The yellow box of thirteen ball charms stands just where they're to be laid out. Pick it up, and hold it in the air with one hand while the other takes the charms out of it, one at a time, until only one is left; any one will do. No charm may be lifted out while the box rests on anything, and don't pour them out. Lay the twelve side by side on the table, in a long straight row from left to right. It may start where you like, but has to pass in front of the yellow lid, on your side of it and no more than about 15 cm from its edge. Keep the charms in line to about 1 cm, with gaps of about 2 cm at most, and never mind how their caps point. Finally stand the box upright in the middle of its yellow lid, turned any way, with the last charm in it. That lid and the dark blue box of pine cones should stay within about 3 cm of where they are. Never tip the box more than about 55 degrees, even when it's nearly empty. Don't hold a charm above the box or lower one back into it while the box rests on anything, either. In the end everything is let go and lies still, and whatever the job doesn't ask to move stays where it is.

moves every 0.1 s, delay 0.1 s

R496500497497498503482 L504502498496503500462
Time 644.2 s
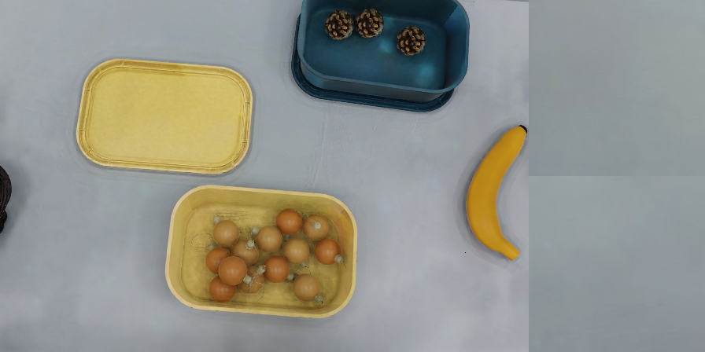C575 R610673345513501599599505487062e579633232 L407650323491465593599483504063e433633227

R492500494493496506482 L509504496493506500462
R490501488490495507488 L515511490489506501474
R490502484489494508500 L518514490487508501492
R490501482488495507500 L514513486486508500500
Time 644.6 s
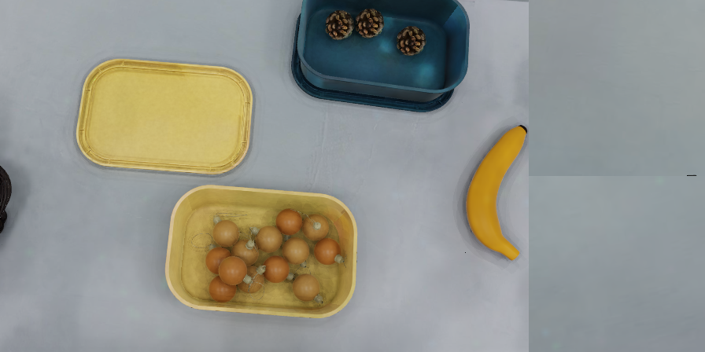C575 R604673343504512599598517494044e580635221 L413652322501475597599484494025e440636216

R491500482486495507500 L513514484485508501500
R490499481485496506500e557472473 L517515484484508503500
R492498481485496505500 L519515484484509504500e486491461
R490497481485497506500 L520516484483509504500e477487462
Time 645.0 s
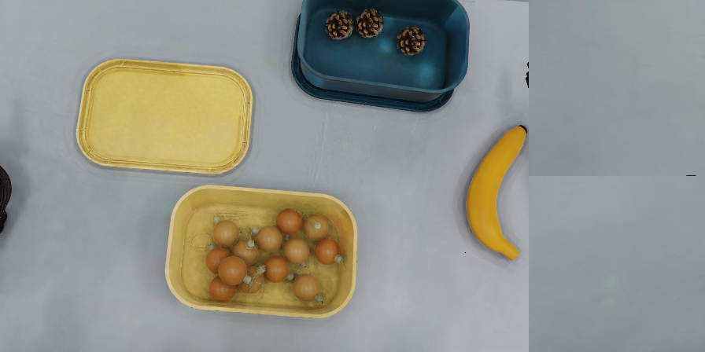C575 R596674337493532594595532496044e597627210 L422656317515496599597482484025e440635199

R489496482484498505500 L518517483483509504500
R485494483484500504500 L520516482483508506500
R483492485484501504500 L523516483483508506500
R482492486484503505500 L524516482483508506500e457474479
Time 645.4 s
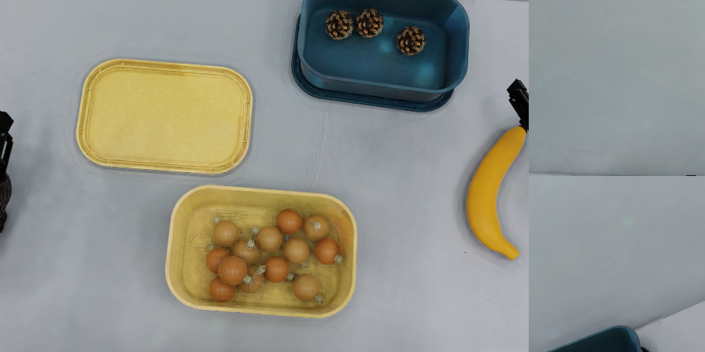C575 R589676327487554584590542487044e618605216 L432662311528520594595480476025e429629187

R481491488485505506500 L524517482482507507500e444466488
R479492488486507505500e502466535 L521517483483506508500
R487493495492504502500 L512508490491504508500
R485494493492504503500 L516507490491505508500
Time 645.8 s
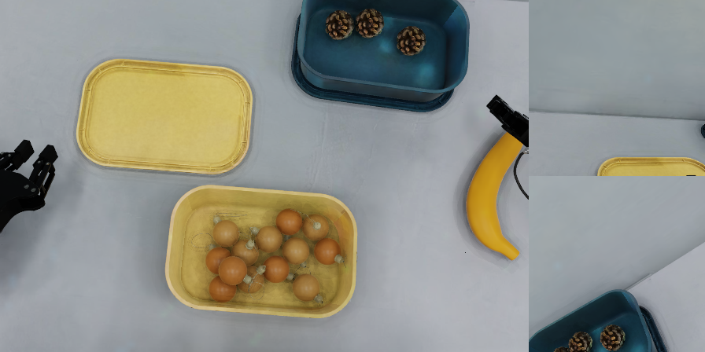C575 R581674321489569571584545470044e623588231 L442669304533544583594478474025e412619183

R483498486487509504500 L526513485485504506500
R476496485486510505500 L530516484483504507500
R476494488488511505500 L531515485483501505500
R478496487487512505500 L533514485483500504500
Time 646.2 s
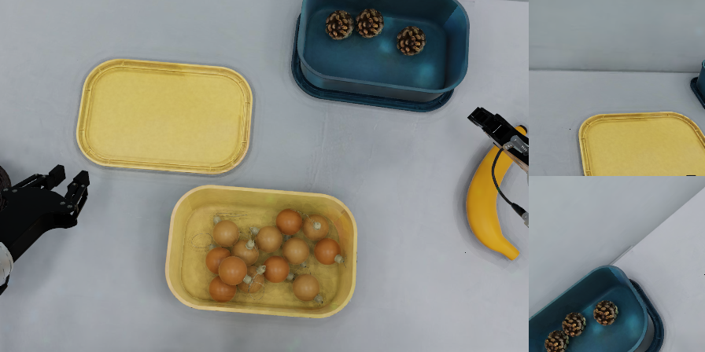C575 R575674315493581559575543450044e620582241 L452675297532564570595480475025e416624187

R477497486487512504500 L533513485483499503500
R476495488489512504500 L533513485483499503500
R476496488489512504500e483504522 L533512487484498502500
R478497487489513504500 L532511487484498501500e511509545
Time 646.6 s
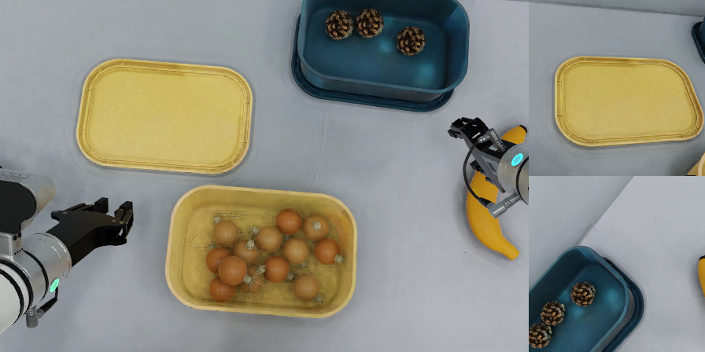C575 R567674309497590544561536429044e614580251 L464682289526582551596479484025e426632200

R479499487489514504500 L529510488486498501500e505504543
R479499487489513504500 L524509490488499502500
R482498490491510503500 L520507492490499501500
R485498492493509502500 L518505494492499500500e502498525
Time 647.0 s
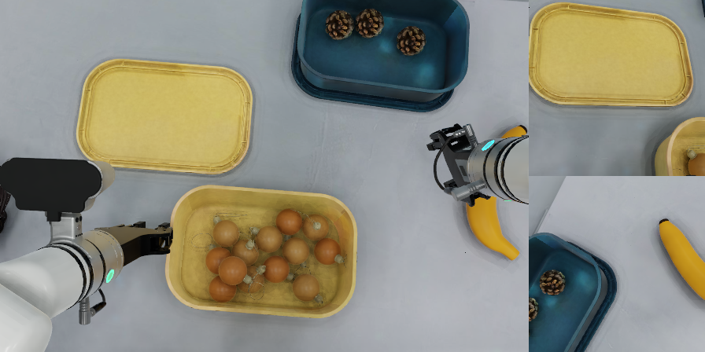C575 R560673303499596529543526413044e608582259 L475687284523591534597478493025e430635215

R491499496496505501500 L509503498496499500500e495497515
R495499500
hold
hold
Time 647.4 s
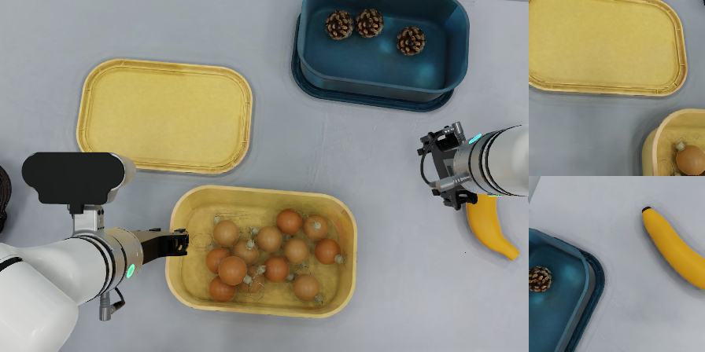C575 R557673301500597524537522410044e605582261 L478688283523593530597477495025e431634220

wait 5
L499511498
L498523497
L499528497e488497491
L502528498e487497496
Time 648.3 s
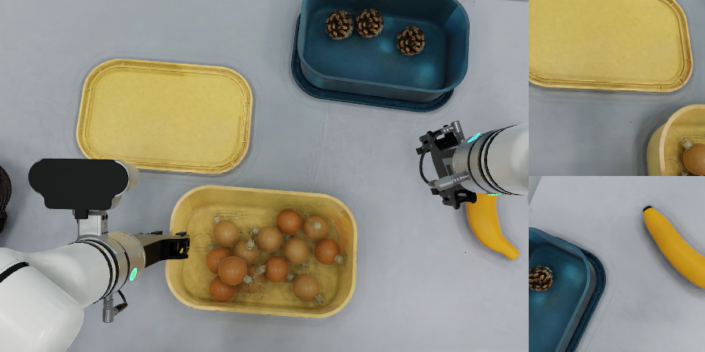C575 R557673302500597524537522410044e605582261 L478693282523593530597477495025e430634218

L502521499
L502514499
L501508500500500500476e489495506
L502504499500500499476e485493510
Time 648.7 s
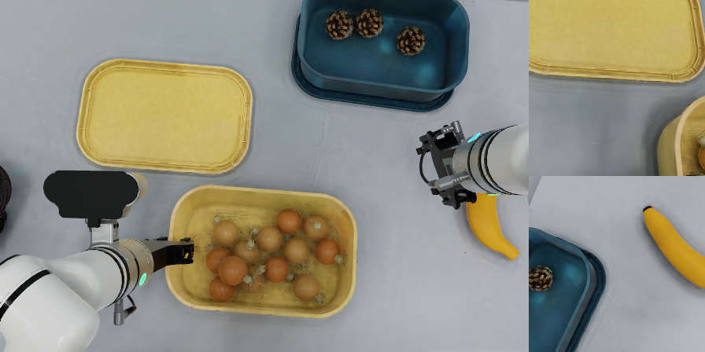C575 R557673302500597524537522410044e605582261 L479701282523593530597477495019e427634217

L499501501501501500487
L499500501
hold
hold
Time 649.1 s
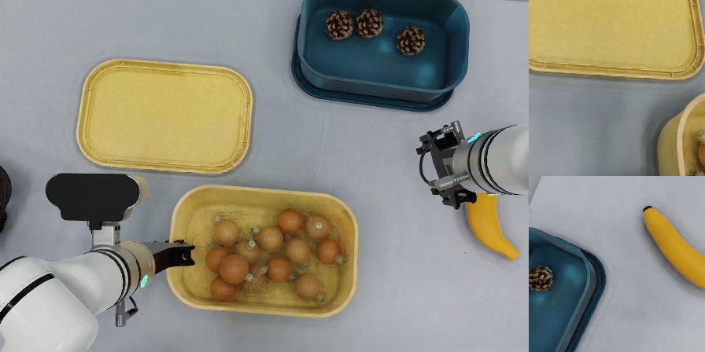C575 R557673302500597524537522410044e605582261 L479702282524592530597477494004e424632219

L500494500
L500488500
L501480503
L503475505e492493520
L506478518e496491530
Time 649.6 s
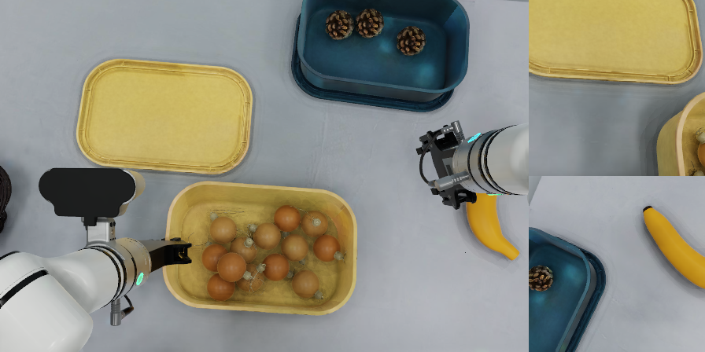C575 R557673302500597524537522410044e605582261 L479697282523593529597477495004e424631222

L506483530501500500497
L509490538501498499497
L512496538
L512499538500499498497
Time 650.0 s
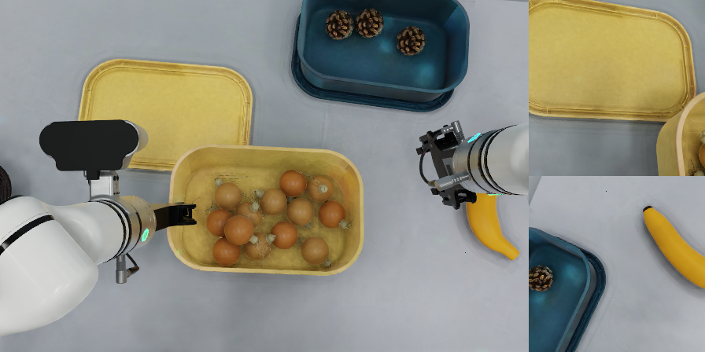C575 R557673302500597524537522410044e605582261 L480692294522593530597478497004e425628234

L512499538
L511499533501499498497
L511498528
L509499521e503488519
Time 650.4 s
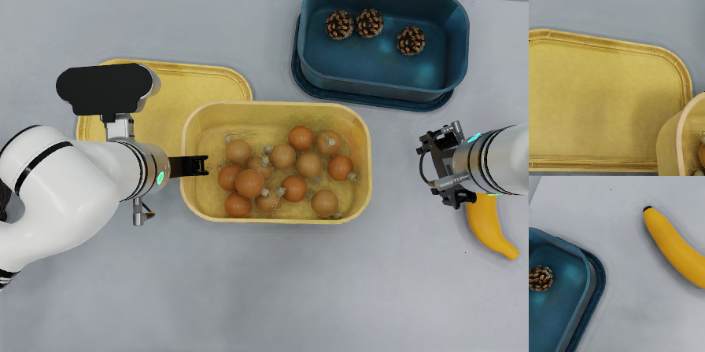C575 R557673302500597524537522410044e605582261 L483692308523592531597476499004e430625244

L507498517e501488517
L503498510
L502498504
L503499500
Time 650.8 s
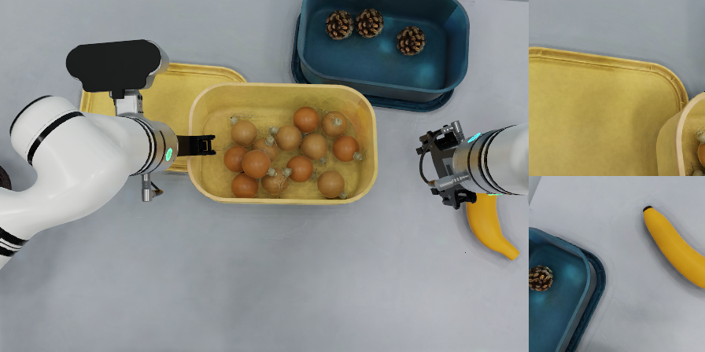C575 R557673302500597524537522410044e604582262 L485692314523592531597476499004e431622249

L502499500
L502499500
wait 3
R488501501500500501500
R476503502499501502500
R459505504496502505500
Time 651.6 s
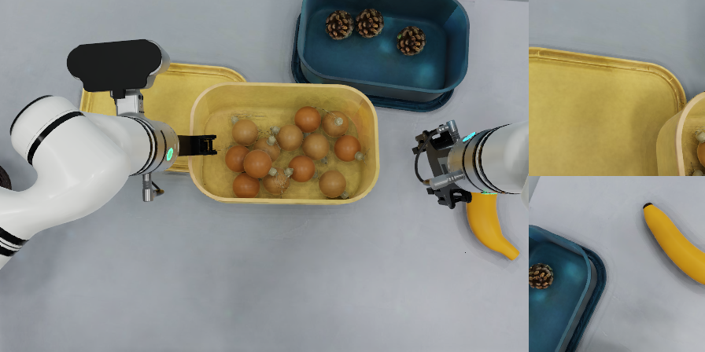C575 R554673302499597524536522409044e602583263 L485692314524592531597475499004e431622249

R449508504493503507500
R442509505491504509500
R440510505490505510500
R441511505489505510500
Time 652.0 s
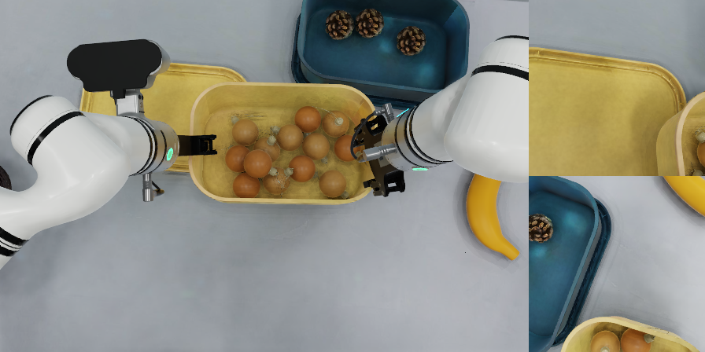C575 R534676304490599514529516406044e590588270 L485692314524592531597475499004e431622249

R442513504489505510500
R448515503491505508500e457519504
R454517502493504506500
R469523498496502503500
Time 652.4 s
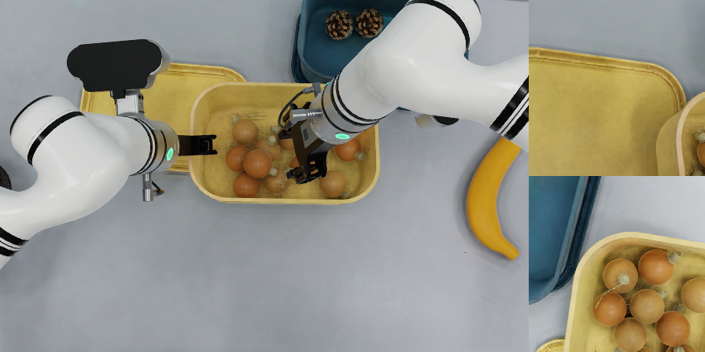C575 R513682307478597502521506402044e573594273 L485692314524592531597475499004e431622249

R480525499
R491521499
R495516499
R498509499500500500471
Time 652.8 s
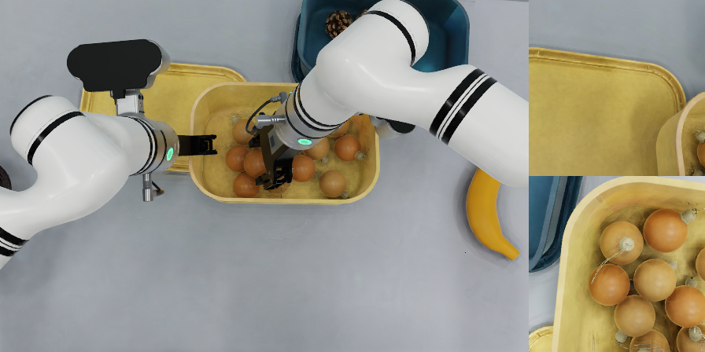C575 R505690307475597500519505402044e564599273 L485692314524592531597475499004e431622249

R499504499500500500472
R501502500500500500480
R501502501500500499480
R501501500500500499480
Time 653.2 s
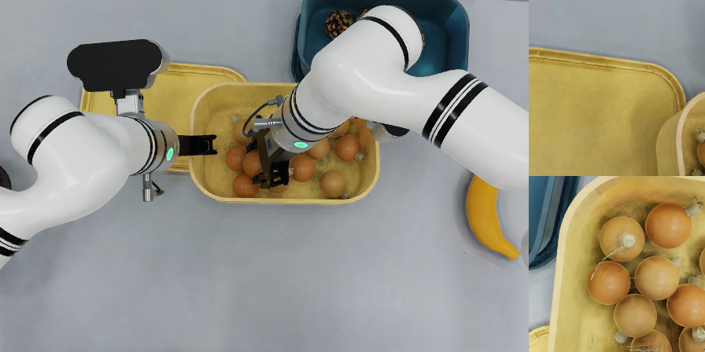C575 R504692307475597500519505402036e563600272 L485692314524592531597475499004e431622249

hold
hold
hold
hold
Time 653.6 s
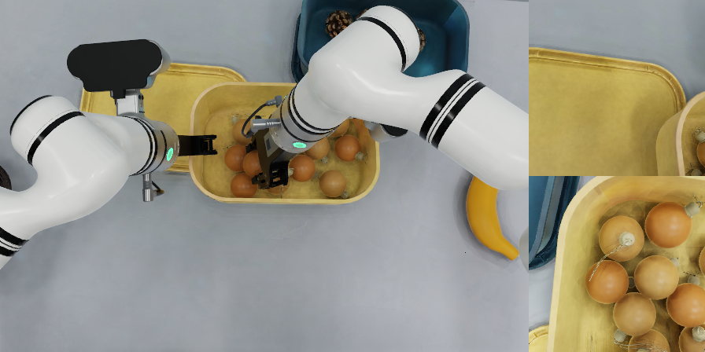C575 R504692307476597500520505402036e563600273 L485692314524592531597475499004e431622249

hold
R504488501
R507476501
R504461494501501502490
R500451485501502503490
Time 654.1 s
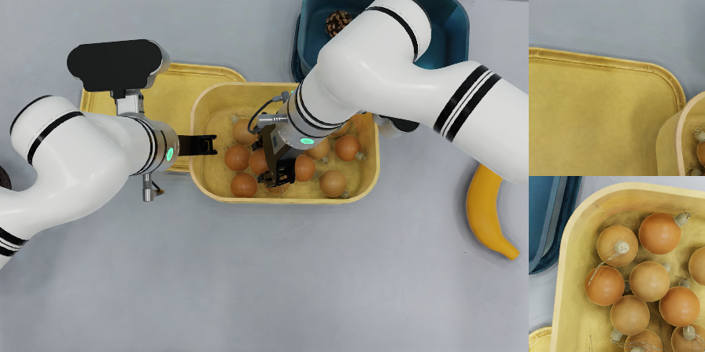C575 R506686306476597499519504402036e566597273 L485692314524592531597475499004e431622249

R487472470501503504490
R474496460502504505490
R462513455502503506490
R456518458501503507490e486531489
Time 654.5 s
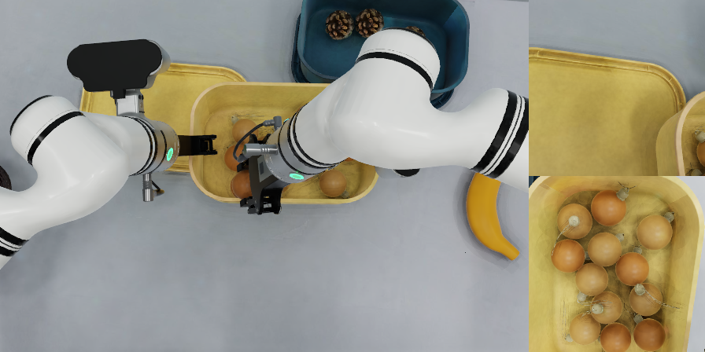C575 R499677294471596504511507401036e572597273 L485692314524592531597475499004e431622249

R451521463501504507490e477534486
R448523467500504507490
R446525473500503507490
R447527479500504507490
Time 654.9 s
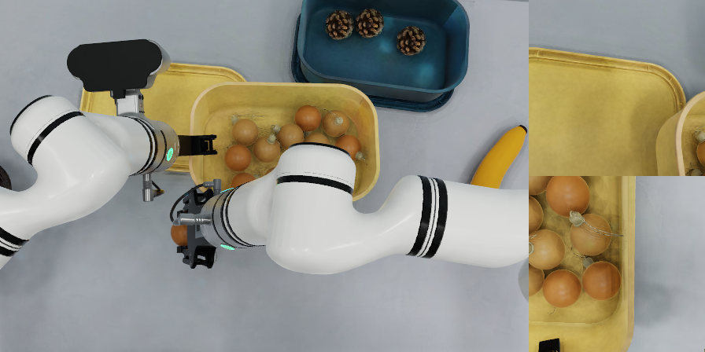C575 R480686282463593508503510401036e563608268 L485692314524592531597475499004e431622249

R454530485500503505490
R460531489500502504490
R475530495e475503491
R487528496e483500495
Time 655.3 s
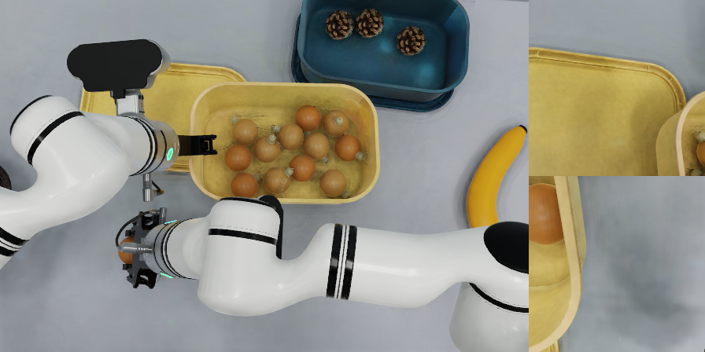C575 R464699278458590511497511401036e551615262 L485692314524592531597475499004e431622249

R495520502
R497515500
R498508499499500501514
R499504499499501500509e496493505
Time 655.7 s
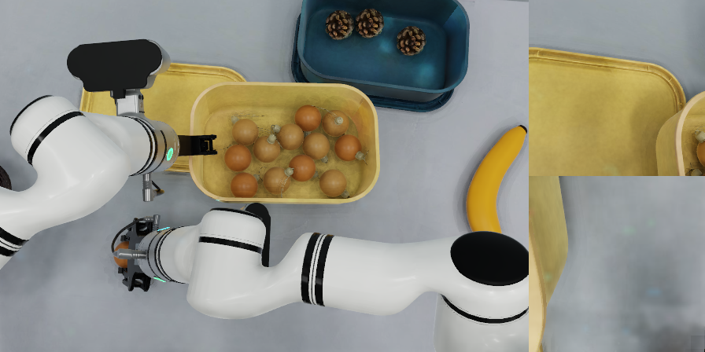C575 R462707278458590511498511401036e546615260 L485692314524592531597475499004e431622249

R499501499499501500506e496492506
R498498503
R499499503
hold
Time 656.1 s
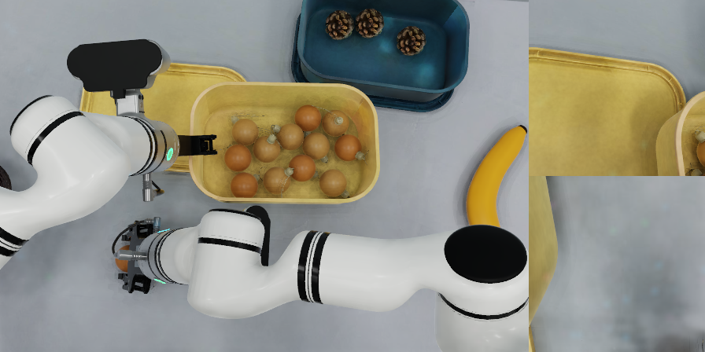C575 R462708278458590510497510401044e546614261 L485692314524592531597475499004e431622249

hold
hold
hold
hold
hold
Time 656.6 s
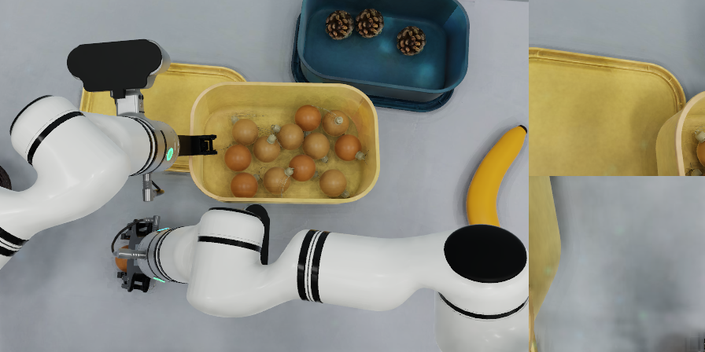C575 R461708278458590511497510401044e546613262 L485692314524592531597475499004e431622249

R501487498
R501474497
R512461500501497499500
R525454502502496498500
R542460508502494496500
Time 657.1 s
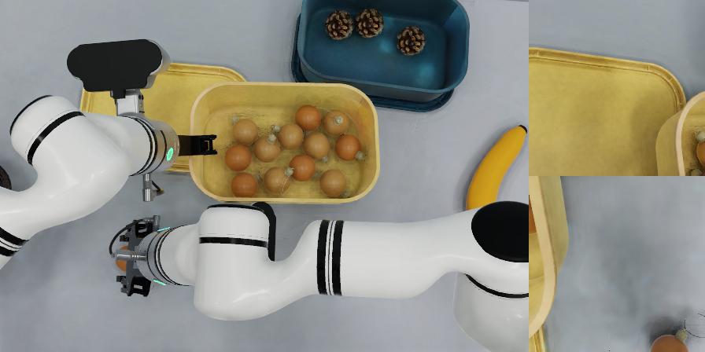C575 R464696276458590509499509400044e551609266 L485692314524592531597475499004e431622249

R552469512502492495500e542471520
R558477519502492494500
R560482523502492494500
R559486528501493494500
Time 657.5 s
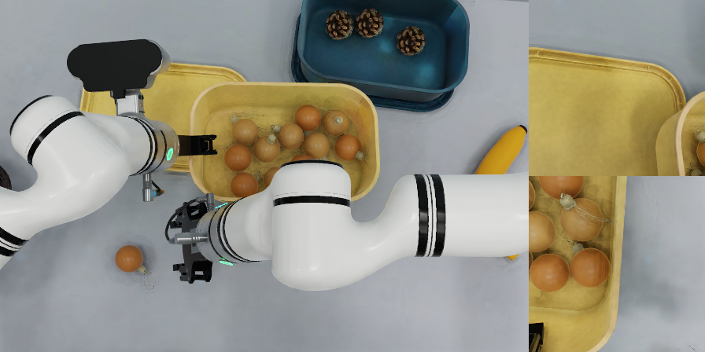C575 R484684279464593506513511401044e566598273 L485692314524592531597475499004e431622249

R557488531500493495500
R554491536500493495500
R554493540500494494500
R549499543500494495500e513497497
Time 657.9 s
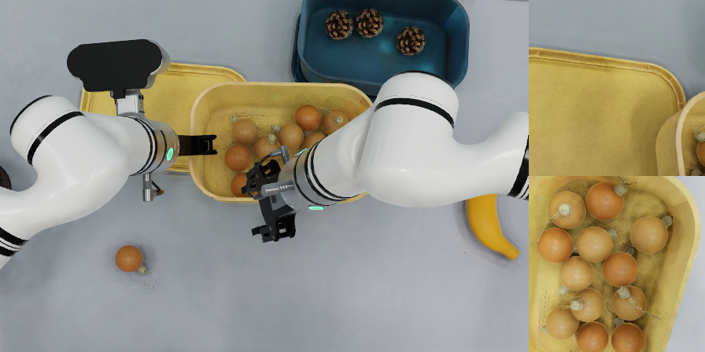C575 R506680291470596502528511405044e579590273 L485692314524592531597475499004e431622249

R545504545500495496500e504503498
R529522532499498497500
R512535519
R498538504
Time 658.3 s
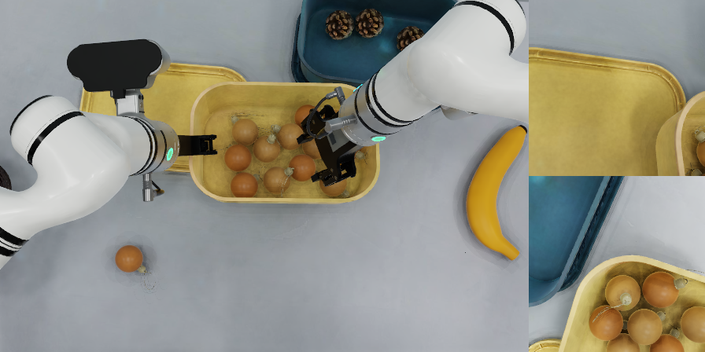C575 R521684307475597501536510407044e581591273 L485692314524592531597475499004e431622249

R494534498
R493525496
R495519496
R498511498499500499471
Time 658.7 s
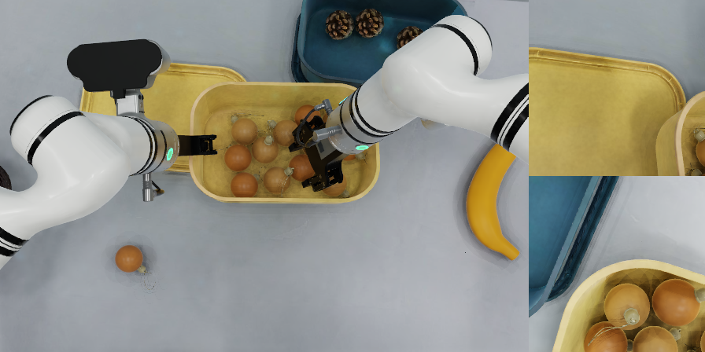C575 R520696308475597500536509407044e575598272 L485692314524592531597475499004e431622249

R499506498499500499471
R499501499500500500480
R500501498500499500480
R500501499500499500480
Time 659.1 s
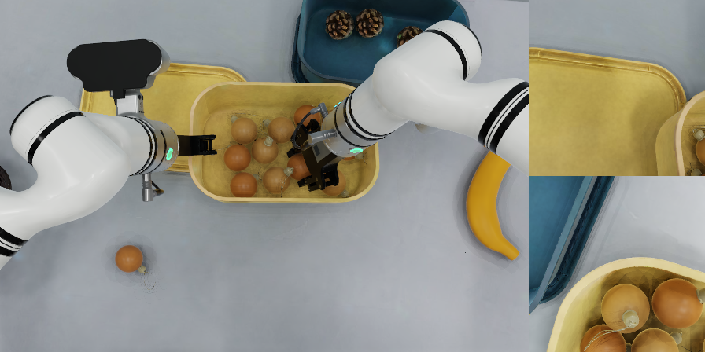C575 R519698308476597500536509407036e573599272 L485692314524592531597475499004e431622249

hold
hold
hold
R504488499
R507474499
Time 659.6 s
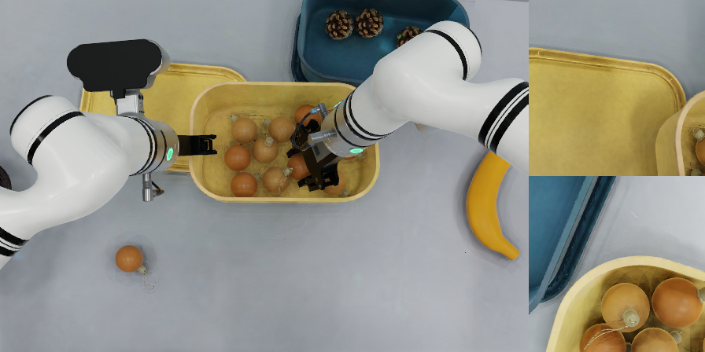C575 R519697307476597499536508407036e574598272 L485692314524592531597475499004e431622249

R502458494500502500490
R495449486501504500490
R476461474502505501490
R464478465502507501490
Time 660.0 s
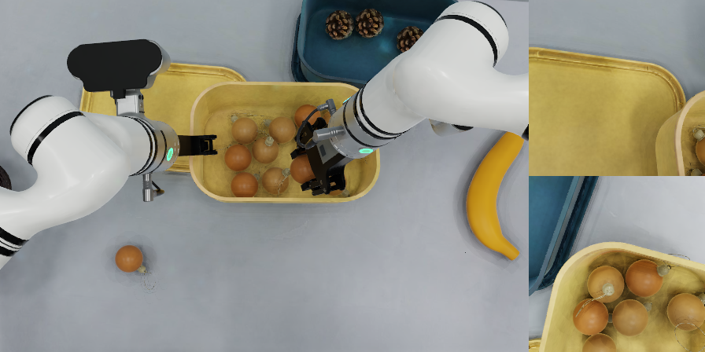C575 R518682302476597500529507405036e580591273 L485692314524592531597475499004e431622249

R453493460502507502490e480506503
R448501462502507502490e468514503
R444509463501506502490
R443513466501506501490
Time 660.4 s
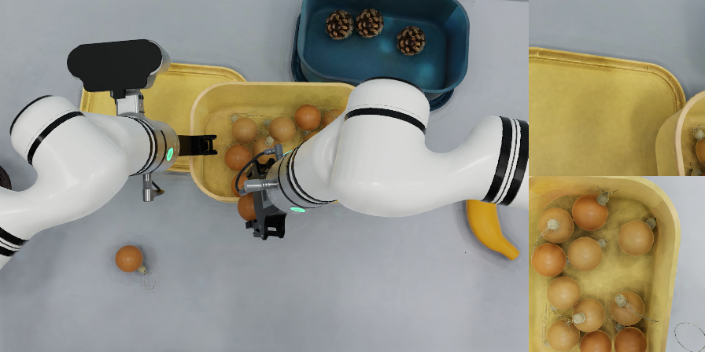C575 R500680288475597506513510401036e572593274 L485692314524592531597475499004e431622249

R444521471501507501490
R445528475501507502490
R457535482500505502490
R468540487500503501490
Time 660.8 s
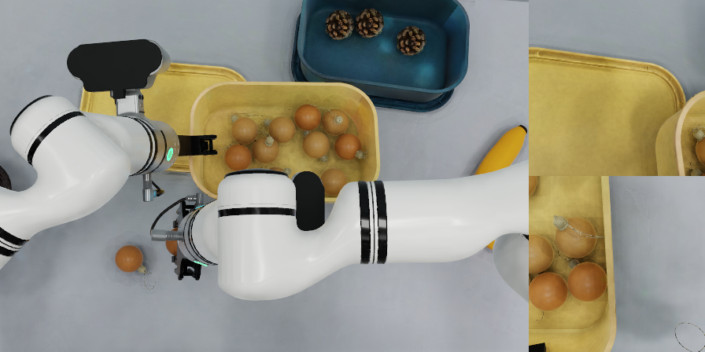C575 R479690279474596511501511401036e553600271 L485692314524592531597475499004e431622249

R484539495
R491534496
R498525500
R499518500
